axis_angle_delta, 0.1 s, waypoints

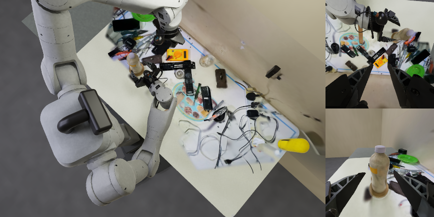R 264 250 137, -17 93 -33, 98 18 1, 81. L 414 207 321, 1 0 -100, -42 91 0, 45. Camera 201 -157 1110, 8 15 -99, 89 -45 0

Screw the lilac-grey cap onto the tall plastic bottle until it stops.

right position: 0.2 -1.1 0.7; rotation: -0.61 0.69 -0.40 0.8; gripper: 8.2
left position: -0.1 -0.1 0.1; rotation: -0.32 -0.46 -0.83 0.4; gripper: 4.6
